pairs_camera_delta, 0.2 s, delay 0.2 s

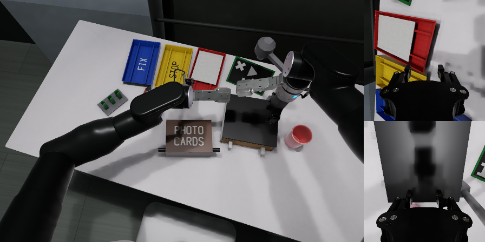R 284 -25 797, 0 37 93, 20 -91 36, 39. L 34 -108 887, 21 -17 96, -1 98 17, 49. Camera 855, 0 -37 -93

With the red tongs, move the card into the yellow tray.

R: position x=+0 y=+0 z=+0 rotation rx=+0.0 ry=+0.0 rz=+0.1 grip=+1 | L: position x=-71 y=+7 z=-11 rotation rx=+0.2 ry=+13.2 rz=-24.4 grip=+2
